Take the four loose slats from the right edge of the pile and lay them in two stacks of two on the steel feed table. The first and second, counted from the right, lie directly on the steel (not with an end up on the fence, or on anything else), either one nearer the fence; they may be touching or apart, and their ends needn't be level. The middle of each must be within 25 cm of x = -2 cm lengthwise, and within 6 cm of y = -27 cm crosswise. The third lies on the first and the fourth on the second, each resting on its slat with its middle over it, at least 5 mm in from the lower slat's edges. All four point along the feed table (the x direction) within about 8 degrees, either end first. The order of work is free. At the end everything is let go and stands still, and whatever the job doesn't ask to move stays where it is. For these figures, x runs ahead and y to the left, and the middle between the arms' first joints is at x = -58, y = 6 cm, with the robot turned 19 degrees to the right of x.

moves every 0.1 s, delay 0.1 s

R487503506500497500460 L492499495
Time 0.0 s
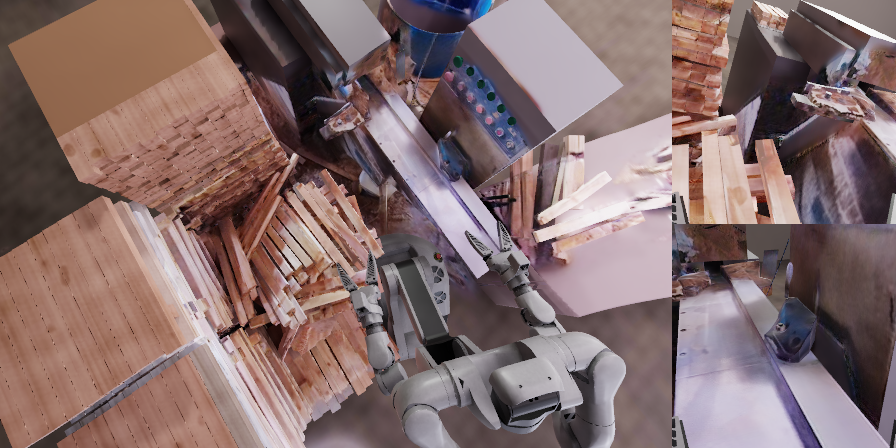C579 R638777301473537589596501528119e663735141 L516772273478533592588467533119e572735117

R475505513500495499460 L483499489
R468506517500493498462 L477497485e486492490
R468505518501493498487 L473496483e480489487
R468505517501493499493 L472499481
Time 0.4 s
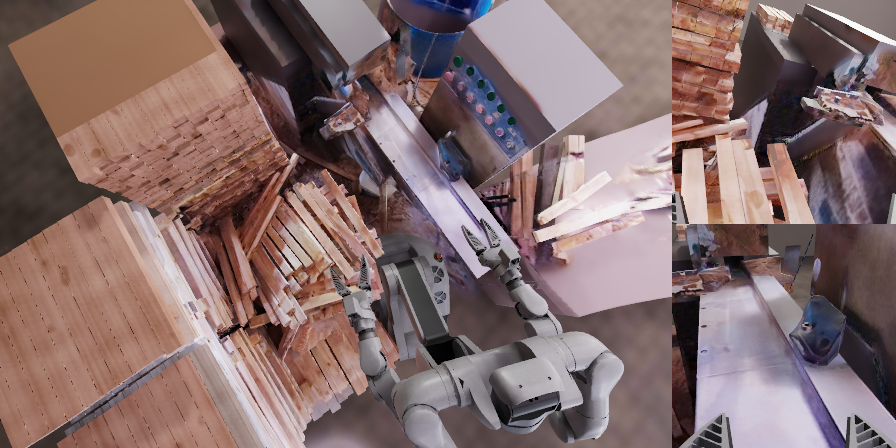C579 R627780306466538586593500536060e665745149 L507771266477533592588467534119e569732114

R469505517500493498500 L472499481
R481503511500496498500 L483500489e481488489
R480502511501496499500 L483500489e475483486
R474506512500494498500 L476500482
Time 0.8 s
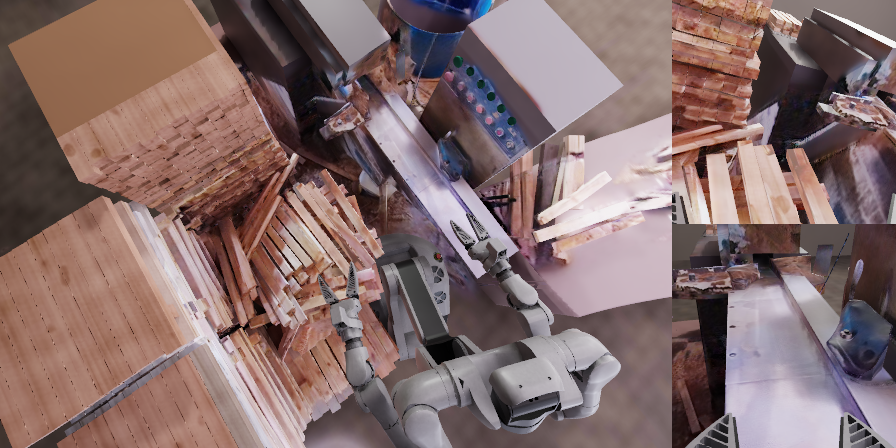C579 R618781311461538584591499542060e667754157 L499770261477532592588466533119e564729111

R481504510500496498500 L482501487
R480502510500496498500 L482500488e483486492
R474506511500495498500 L475497484e479482490
R482504509500496498500 L481500487
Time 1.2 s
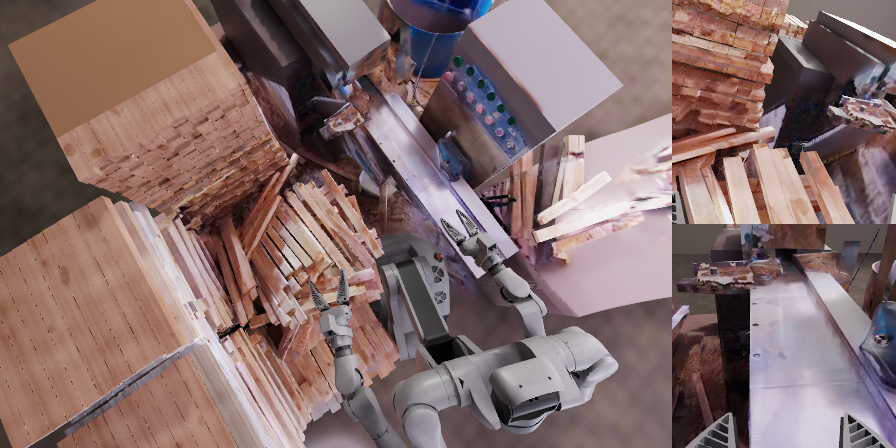C579 R609784314457540581588497548060e667761165 L490769255477532592588466533119e557724107

R481504509500496498500 L483500488
R473506510500495498500 L476498484
R467507512500494497500 L472499482
R468506513500495496500 L474499483
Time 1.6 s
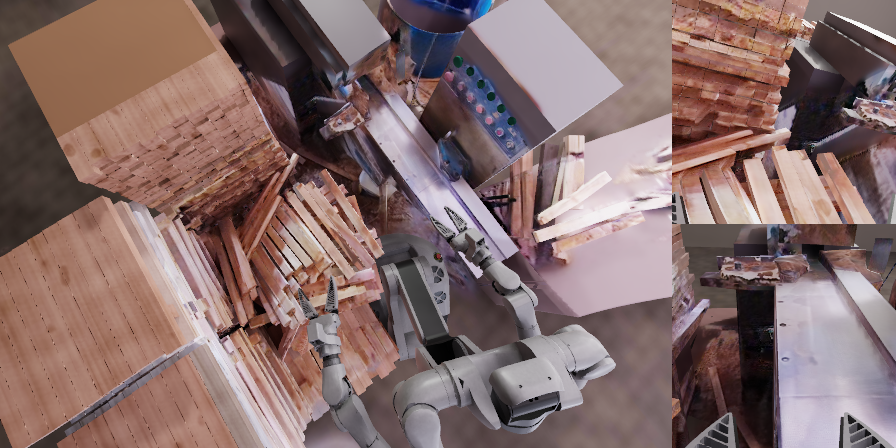C579 R599786317452541577584496554060e667766175 L481769249478533592588467534119e553720106

R469506513500496496500 L478498486e488492497
R469506512500496497500 L481498488
R468507510500496497500 L486499490
R468507509501497496500 L489499493
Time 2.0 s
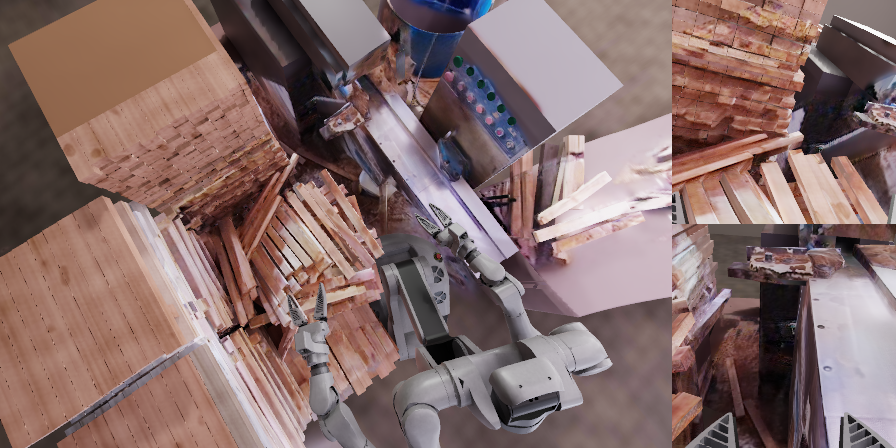C579 R586790320449544574580493560060e663772186 L472768243478533592588467533119e549717105

R468507508500498496500 L494499496
R468507507500498496500 L498500499
R468506506500498497500
R468507504500499497500
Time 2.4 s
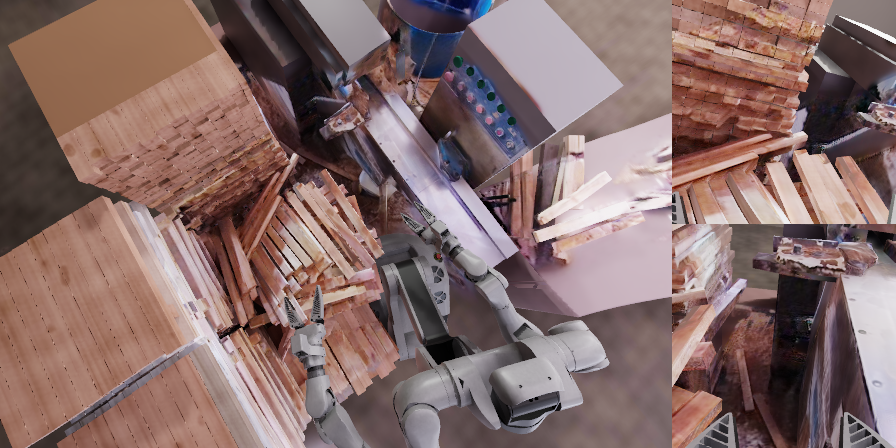C579 R570794322448548571577489563060e656775196 L470768242478533592588467533119e548717105

R468508502500500497500
R467508500499500496500
R468508498499500496500
R468507498500501497500
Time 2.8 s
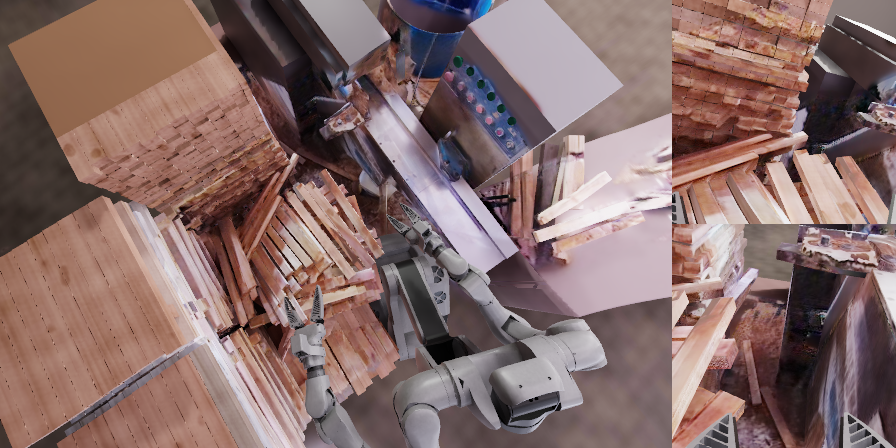C579 R557798321450551570576486564060e647775200 L470768242478533592588467533119e548717105

R468509496499502497500
R466508495499502497500
R466508495499502498500
R466509495499502498500
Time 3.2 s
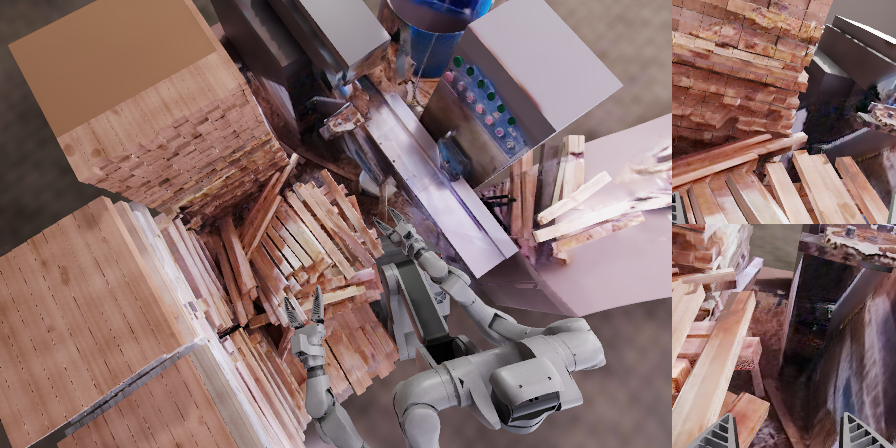C579 R546802319454554571576484562060e637773201 L470768242478533592588467533119e548717105

R466508495500502498500
R466508495500503498500
R479504497
R481505497499501499500
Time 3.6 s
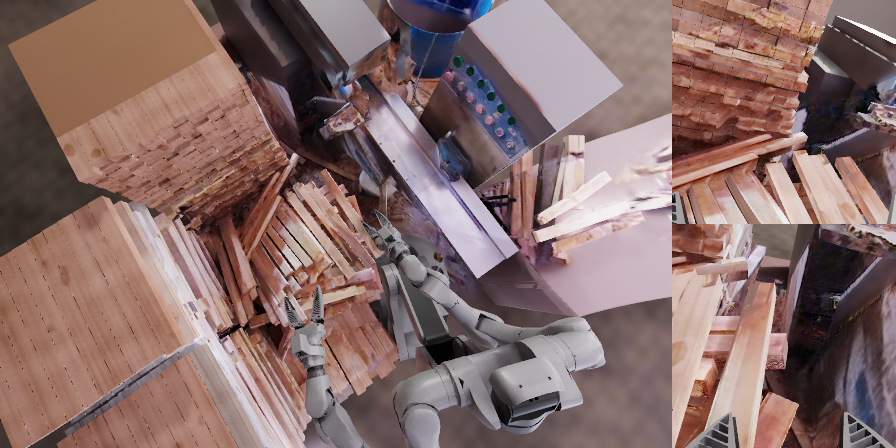C579 R533806316458556571578482560060e626768200 L470768242478533592588467533119e548717105

R482507499500502499500
R480507497500502499500
R487503498
R490503500e500502509
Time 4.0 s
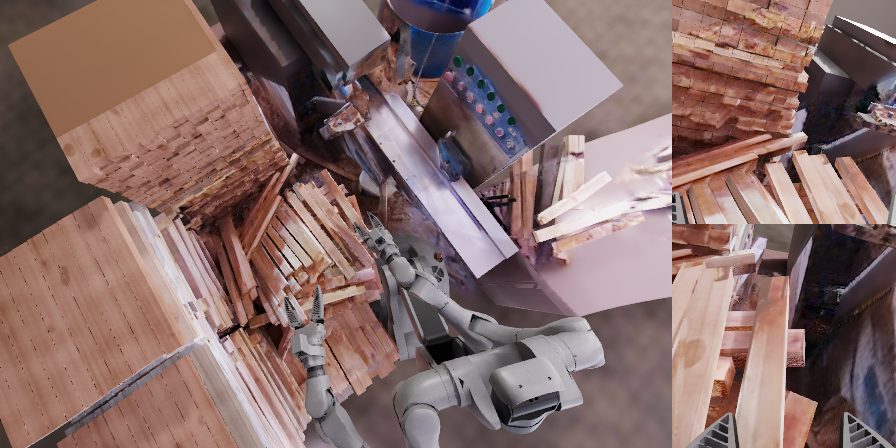C579 R527810315461558571579481559060e621766200 L470768242478533592588467533119e548717105

R492505501e503504511
R493506501
R493505500
R493504499
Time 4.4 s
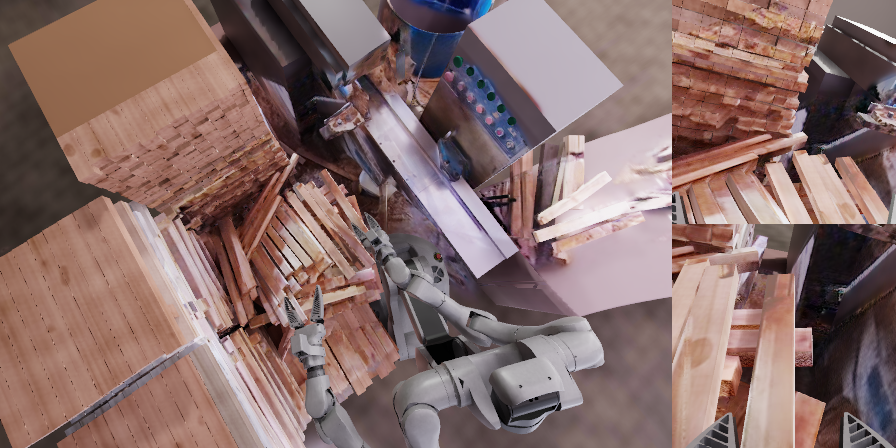C579 R525812315461558572579480558060e621766202 L470768242478533592588467533119e548717105

R493502498e503503508
R494502498e504504510
R497502502
R496503501
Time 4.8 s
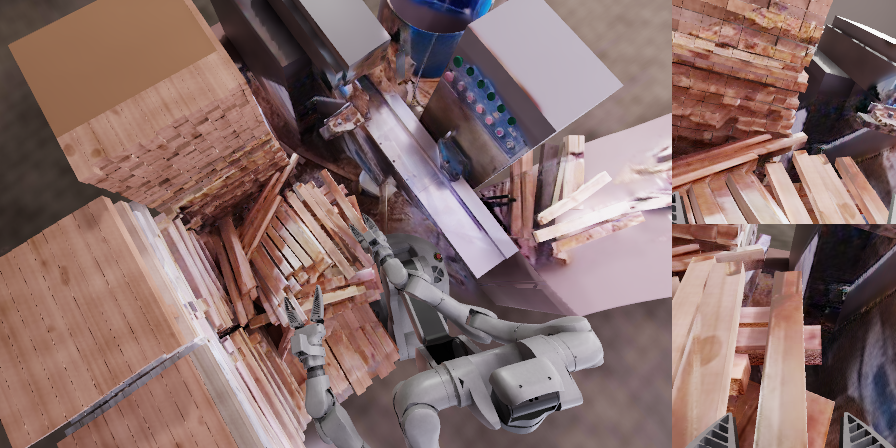C579 R523814314461558572579481558060e622767204 L470768242478533592588467533119e548717105

R495502499
R496500499
R497499499e503502506
R497499499e503502506
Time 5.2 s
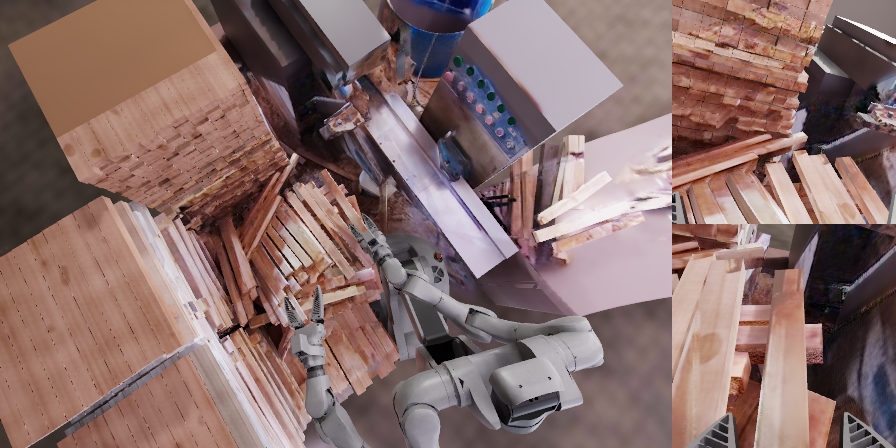C579 R522815314461558572579481558060e622767205 L470768242478533592588467533119e548717105

R499498502
hold
hold
hold
hold
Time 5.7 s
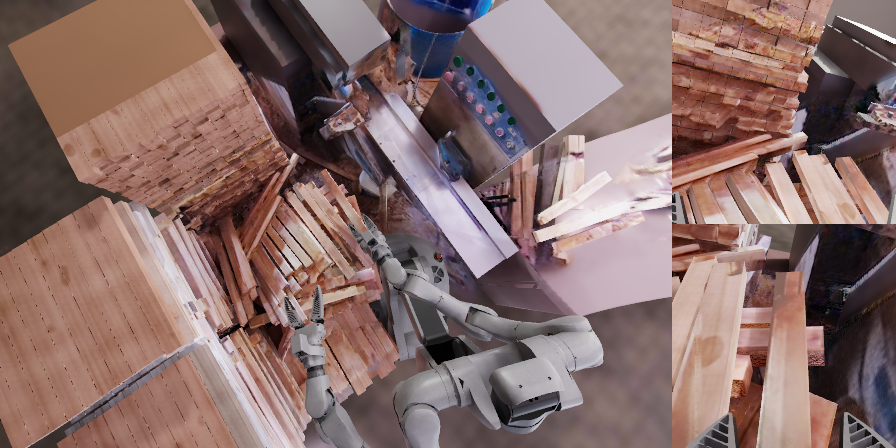C579 R522815315461557572579481558060e622767206 L470768242478533592588467533119e548717105

hold
hold
R499508504
R498516508
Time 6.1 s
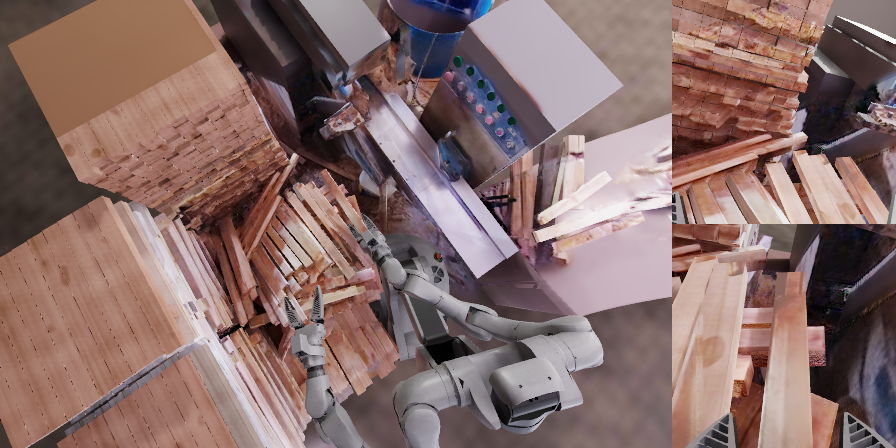C579 R522815315461557572579481558060e622767206 L470768242478533592588467533119e548717105

R498520512
R498519514
R496517516e500501520
R494516517e499500523
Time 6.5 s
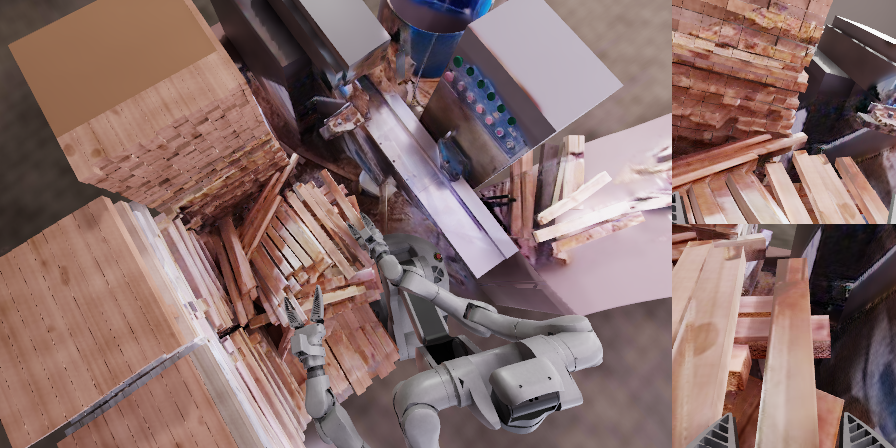C579 R520824319460558571579482559060e621767211 L470768242478533592588467533119e548717105

R497510517
R497507512
R498504505500501500460
R498501502500501501460
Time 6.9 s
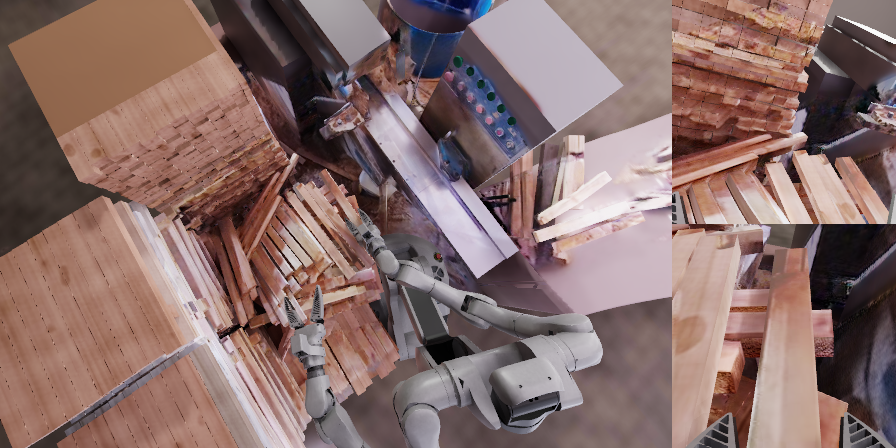C579 R519827323461557572579480558054e621767216 L470768242478533592588467533119e548717105

R501500502500500500460e502501504
R501499502500500500460e503501504
R502499502500500500460
R502488501
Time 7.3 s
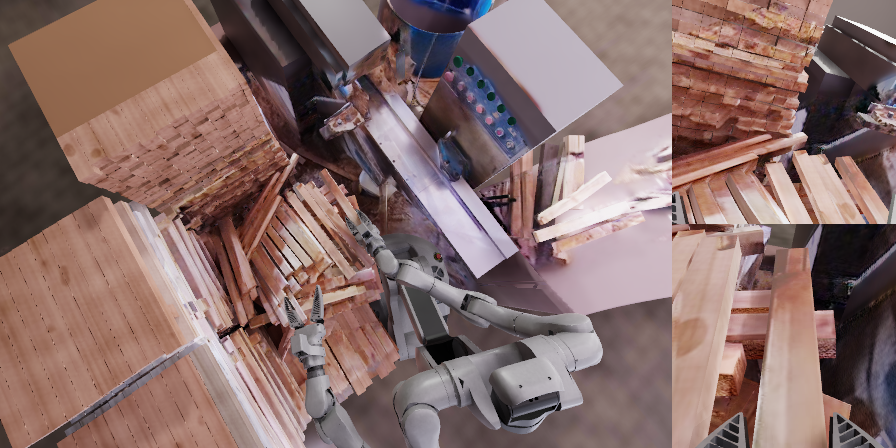C579 R518827324461557572579481558048e621767217 L470768242478533592588467533119e548717105

R503478501
R505461503
R507450504
R504466503
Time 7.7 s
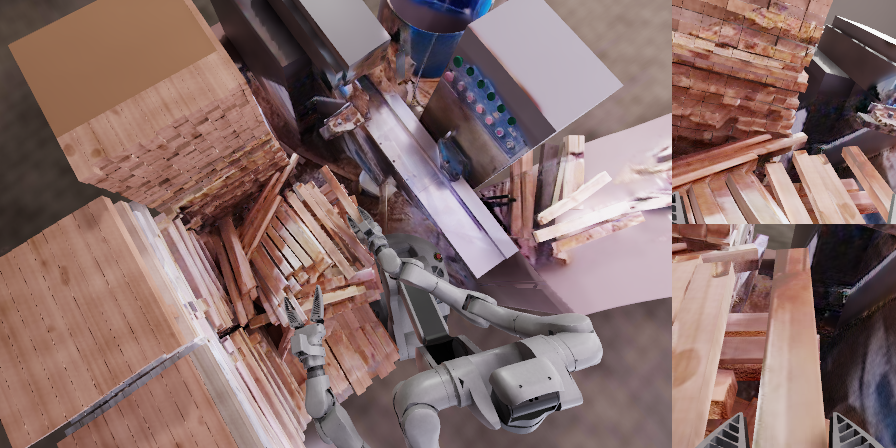C579 R520814324461557572579481558048e621767217 L470768242478533592588467533119e548717105

R500487501e501500507
Re503501507
R500498501
R499498500
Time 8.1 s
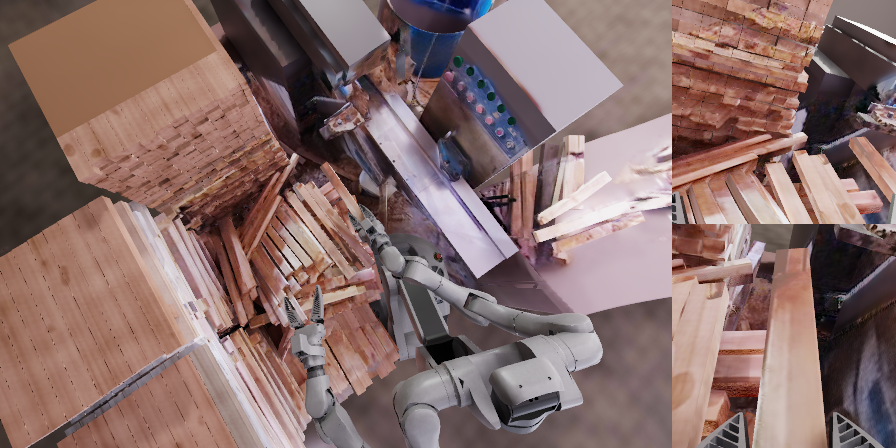C579 R521811325461558572579481558048e621767218 L470768242478533592588467533119e548717105

R498498499
hold
hold
hold
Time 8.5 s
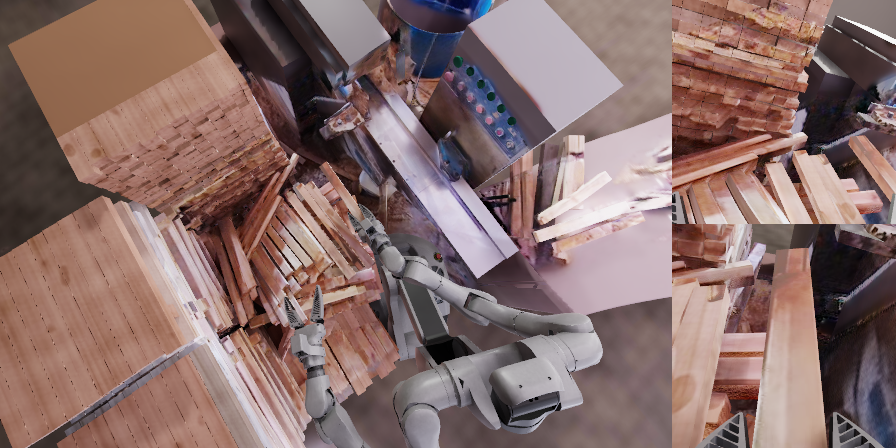C579 R520810325461557572579481558048e621767219 L470768242478533592588467533119e548717105

hold
R510493508
R519485515499500501490
R526481521499501502490
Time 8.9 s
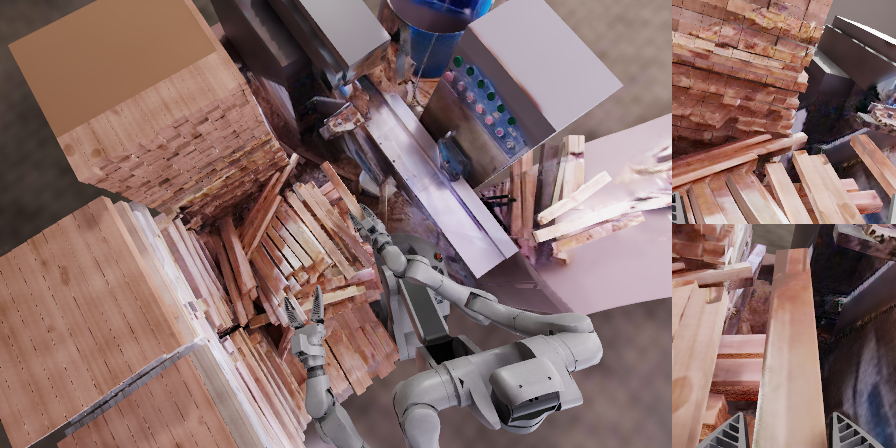C579 R524807327460557572579482558048e623767220 L470768242478533592588467533119e548717105

R525481519498501503490
R525482519498500503490
R525482519498500503490e515504518
R526483520498500503490e516504519
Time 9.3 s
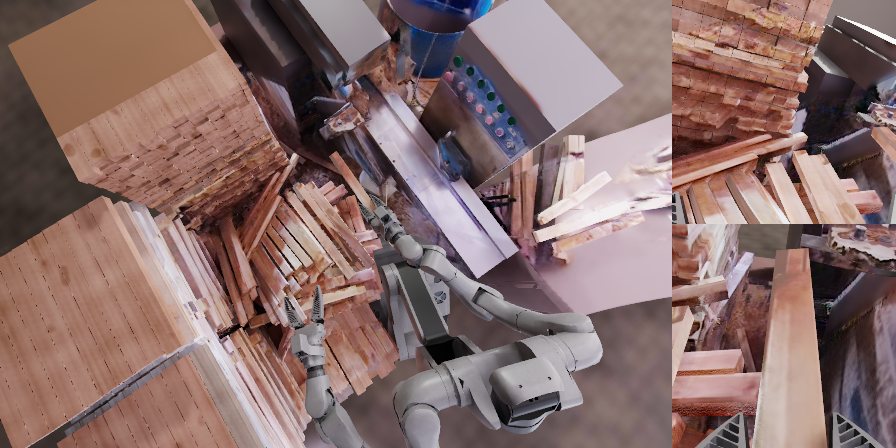C579 R533800334458558570580488559048e627769225 L470768242478533592588467533119e548717105

R529483523499501503490
R528486522498500503490
R528489521498500504490
R529491522498501504490
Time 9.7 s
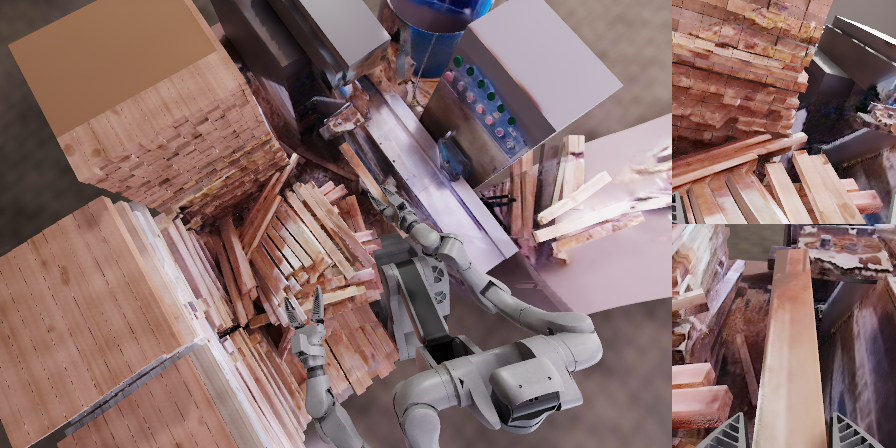C579 R542795342456558569581492559048e632770231 L470768242478533592588467533119e548717105

R529494521498500503490
R529497520498500503490
R531498522498500504490
R531500522498500504490e527500518
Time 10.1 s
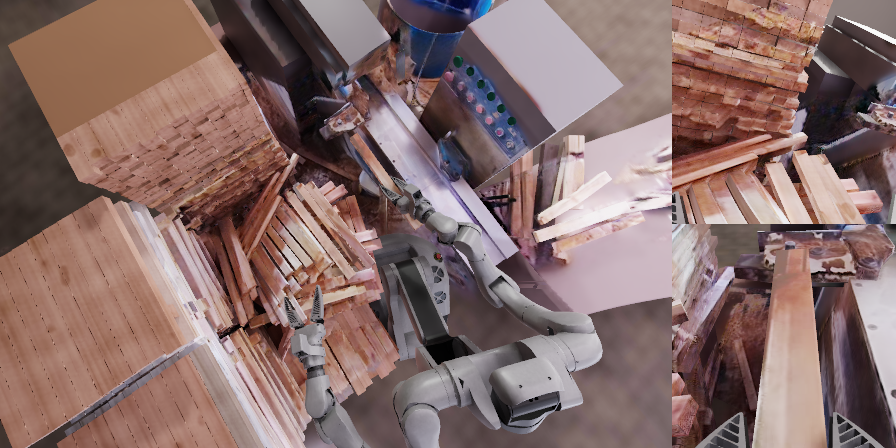C579 R555793351452558566581500559048e640770237 L470768242478533592588467533119e548717105

R531499523498501503490e528499519
R533499524498501503490
R533498525499501503490
R531499524499501503490
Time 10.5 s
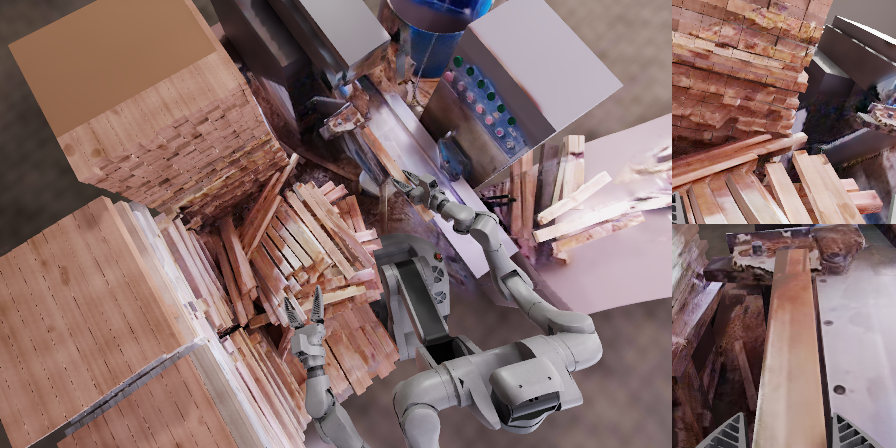C579 R567792359449557565581505559048e650770243 L470768242478533592588467533119e548717105

R531499523
R531499523499501502490
R531499523
R529500522e528491514
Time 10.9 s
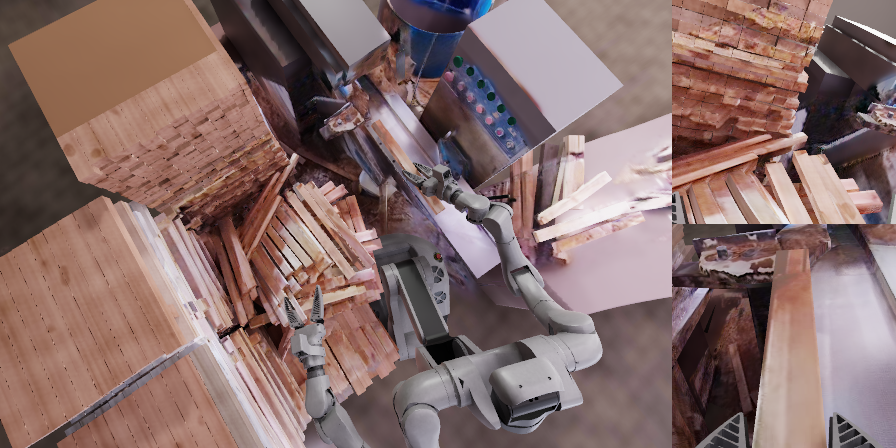C579 R577793366448557564581508558048e657768247 L470768242478533592588467533119e548717105

R525501520e526492512
R523502518
R514506511
R509509507
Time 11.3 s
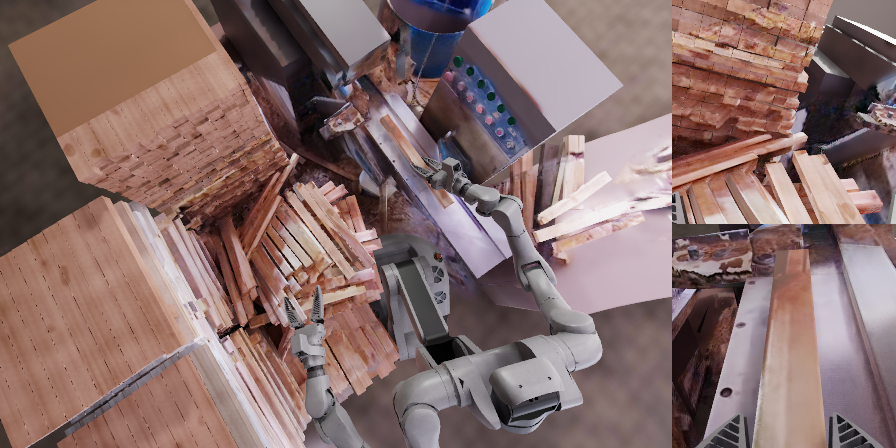C579 R585794372448557564581508558048e665766251 L470768242478533592588467533119e548717105

R507511505
R506512503
R505510503
R505508503
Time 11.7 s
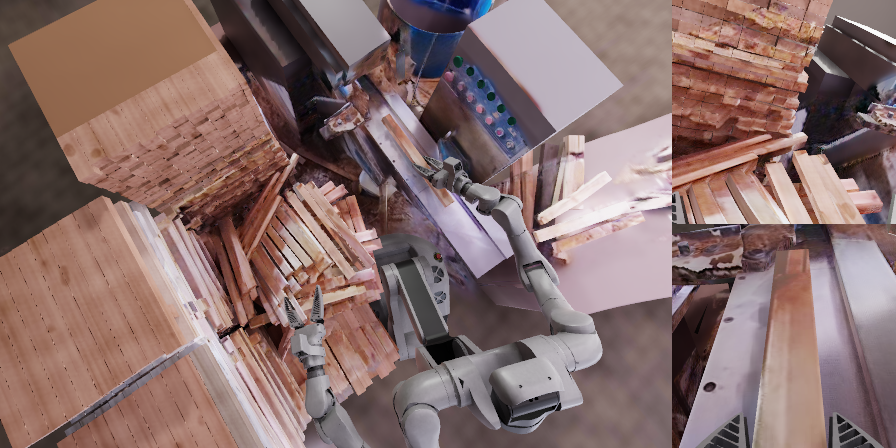C579 R587797374448557564581509558048e666766251 L470768242478533592588467533119e548717105

R504507502
R504506502
R502506501
R502507501
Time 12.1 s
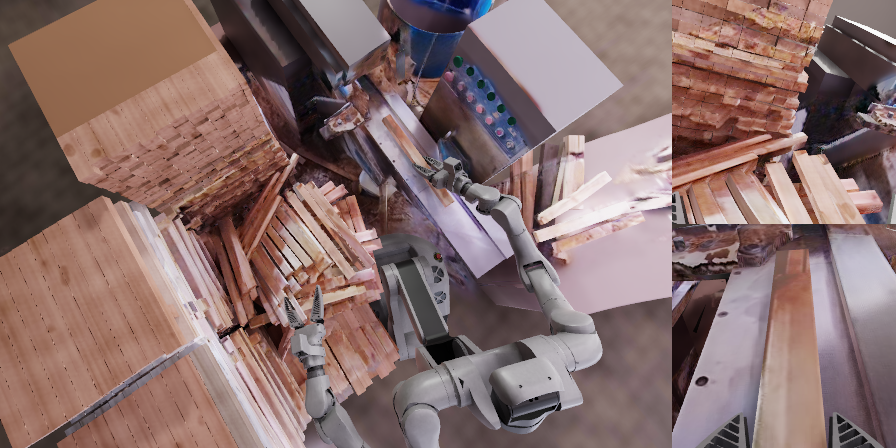C579 R588799375448557564581509558048e667766250 L470768242478533592588467533119e548717105

R502506500
R502504500500500500514
R502503501500500500510
R502502501500500500509
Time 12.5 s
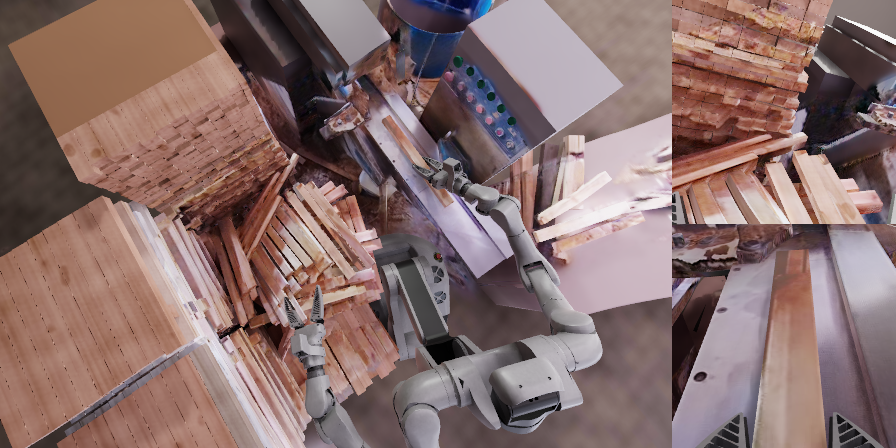C579 R588800375448557564581509558051e667766250 L470768242478533592588467533119e548717105

R502503500
R502502501
R502502500
R501502500
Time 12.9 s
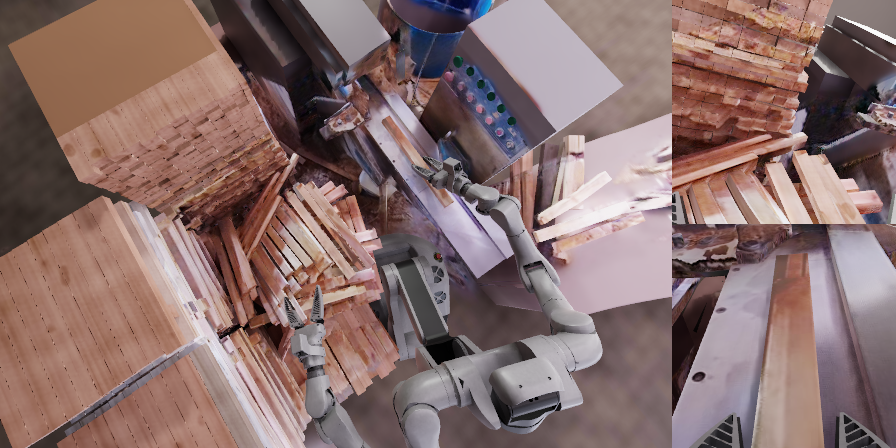C579 R588800375448557564581509558056e667766250 L470768242478533592588467533119e548717105

hold
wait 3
R500485500
R500470500
R489465494501500500508
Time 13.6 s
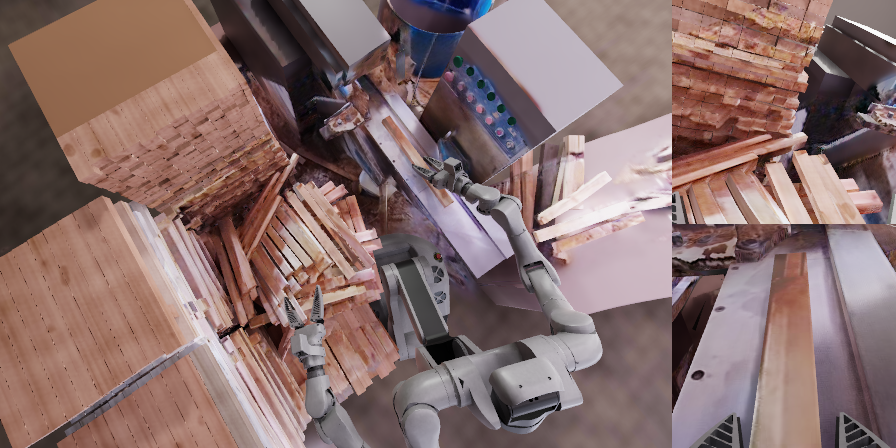C579 R589798375449557564581508558056e667766250 L470768242478533592588467533119e548717105

R478472487501500499508
R469482481
R467487480501499500500
R465494477501498500500e489504495
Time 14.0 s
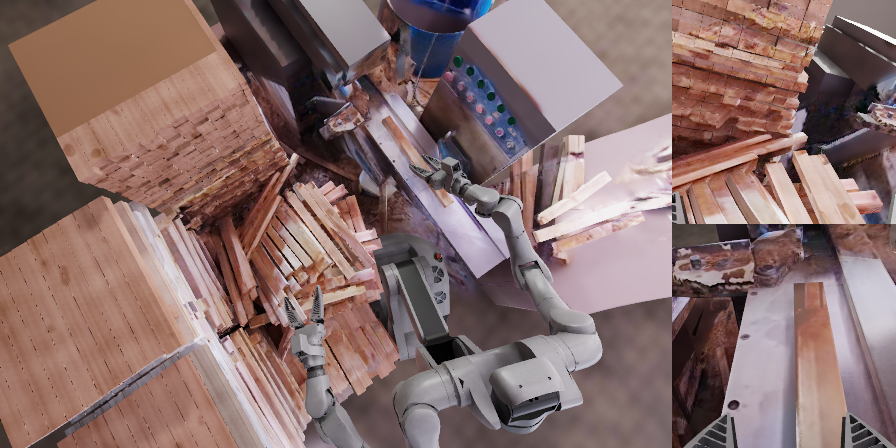C579 R581789370450557565582506557063e661766251 L470768242478533592588467533119e548717105

R467499476501498499500e492504494
R473501476
R475502472501499499500
R477507467501499498500
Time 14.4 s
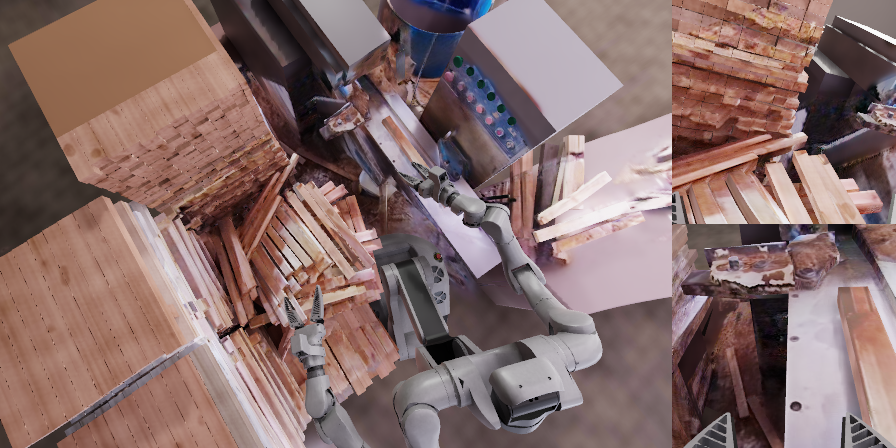C579 R569788360450556566581503559063e656768247 L470768242478533592588467533119e548717105

R481508466502499498500
R484508466e504508482
R485508466501499498500e506506483
R487508467502499498500
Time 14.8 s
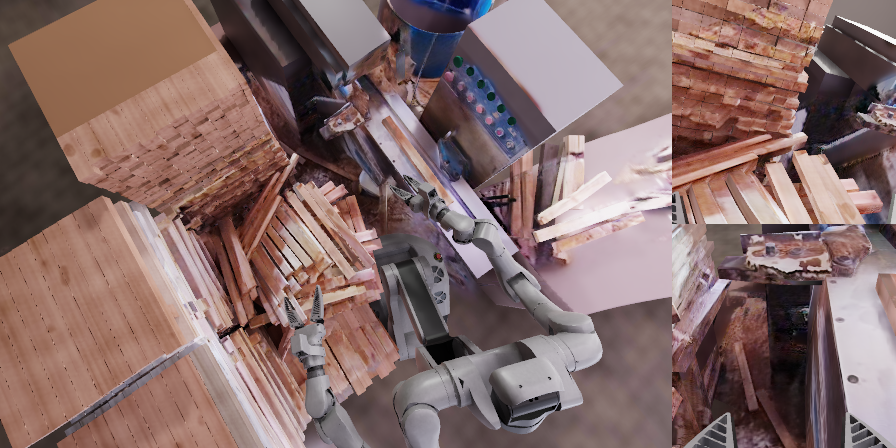C579 R563791348451556567580500559063e655771240 L470768242478533592588467533119e548717105

R487508466502499498500
R489509466
R489508466501499499500
R489508466502499498500e506504481
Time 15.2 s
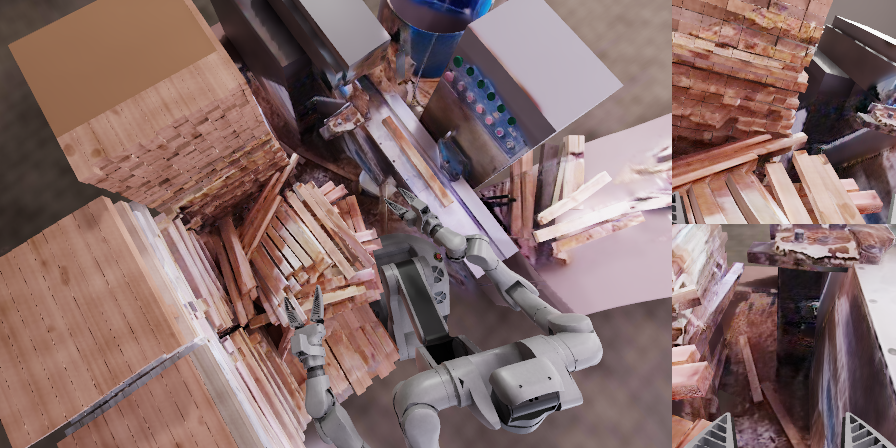C579 R558795335452556567580496560063e656774232 L470768242478533592588467533119e548717105

R490508466502499498500e506504481
R491508467502499498500
R491509467
R490509467502500498500
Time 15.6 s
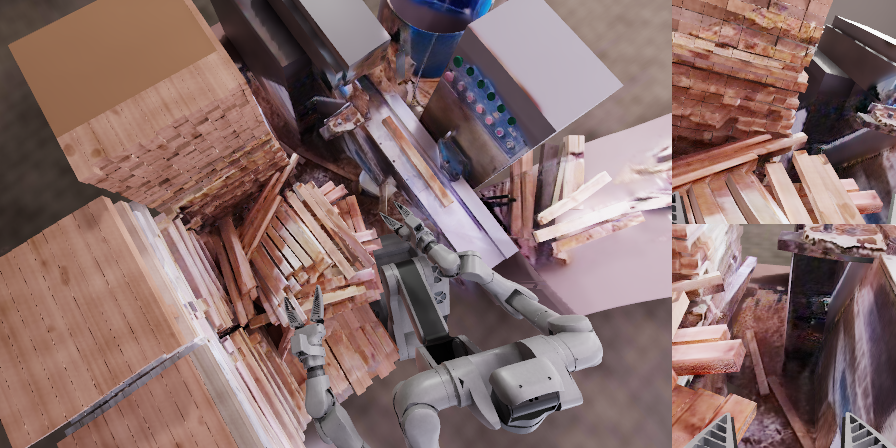C579 R553798321452555568578492562063e657775224 L470768242478533592588467533119e548717105

R490508467
R490507466502499499500e496502470
R490507467502499498500e494501468
R487510462
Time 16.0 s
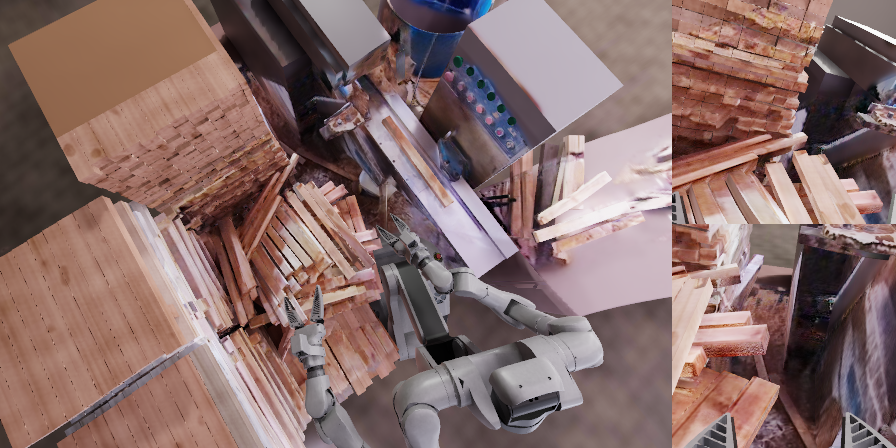C579 R550801309453554570578487562063e657776214 L470768242478533592588467533119e548717105

R489510464500500498500
R490510467501500499500
R490509467501500499500e497496468
R491510468501500498500e495495464
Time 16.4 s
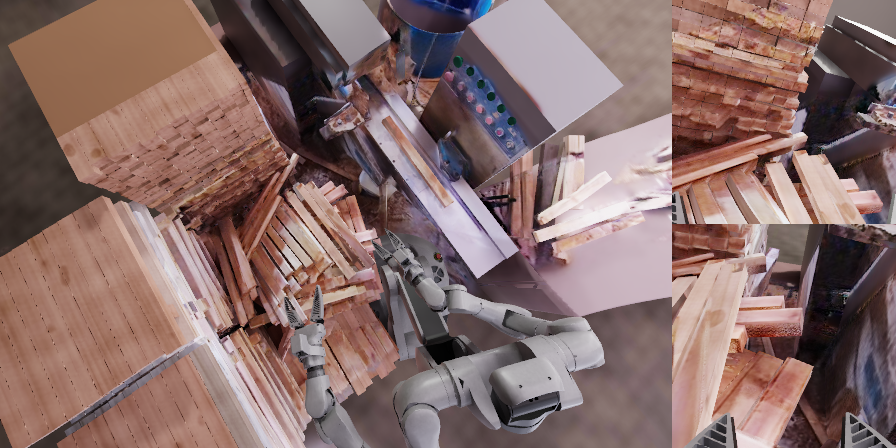C579 R545805295454554571577484562063e656776204 L470768242478533592588467533119e548717105

R488513462500499499500
R493509477
R495508485e496495480
R494510485e494494477
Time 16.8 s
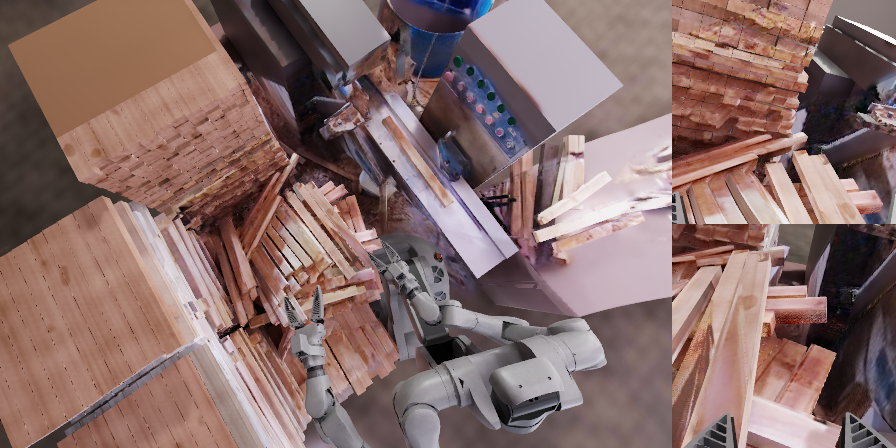C579 R542808284454553571576482562063e655774194 L470768242478533592588467533119e548717105

R490513478499499499500
R494507487
R496506494e497497490
R498504498e499499496 Le500500500
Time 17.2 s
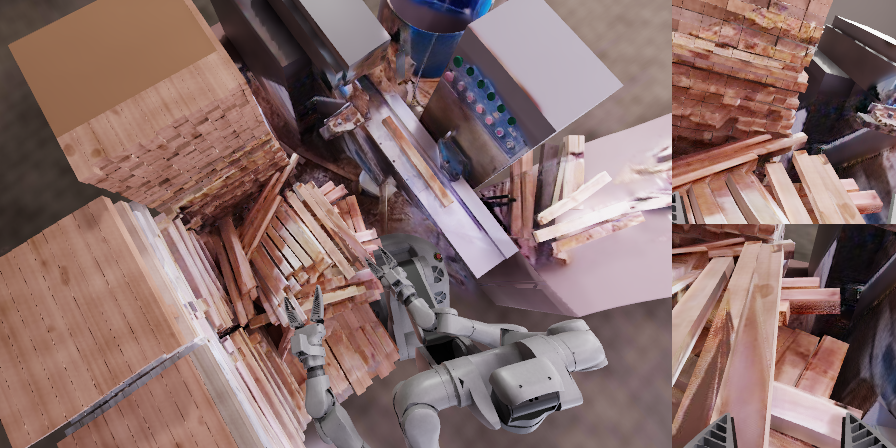C579 R539812279454553571576481563063e654773189 L470768242478533592588467533119e548717105

R497507496
R498504498e501501503 Le500500500
R497505497
R498503499e500501502 Le500500500
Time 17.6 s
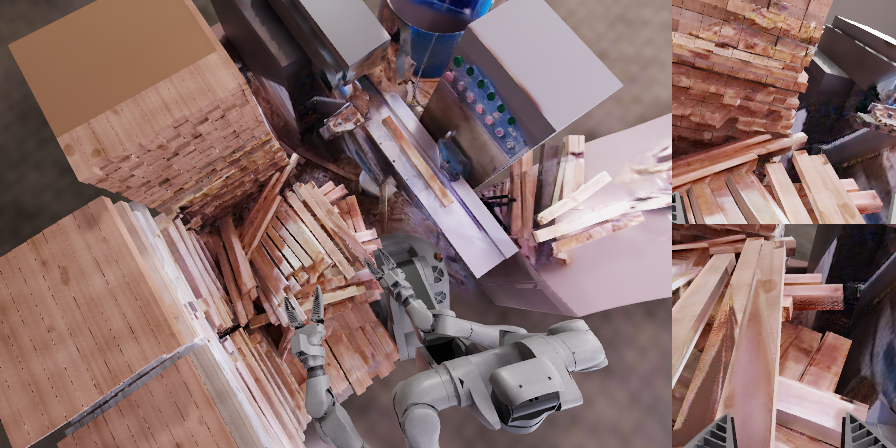C579 R539814277455554571576481562063e654773188 L470768242478533592588467533119e548717105

R497503498
R498502499e500501503 Le500500500
R497502498
R498501500e500501503 Le500500500
